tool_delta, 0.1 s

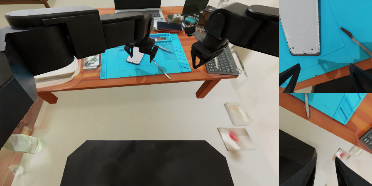R 226 355 331, -1 100 -1, 84 1 55, 35. L 9 427 437, 0 100 0, 94 0 -34, 92. Base. Camera 484, 0 87 50, 100 0 0

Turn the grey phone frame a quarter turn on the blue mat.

R500500500500500500501 L500500500500500500499 B510502500
